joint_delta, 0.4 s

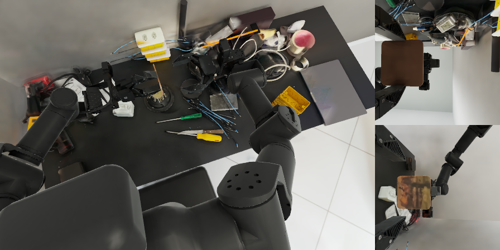R joints -28 -40 31 -54 -51 -22 94, 455 -202 230, 0 100 0, 100 0 0, 105. L joints -55 16 -68 -54 122 54 -25, 456 -155 229, 1 -100 0, 0 0 100, 91. Camera 105 -143 887, 24 -8 -97, -31 -95 0

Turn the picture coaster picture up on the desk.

R508503515449514514446499 L500500500500500500500489
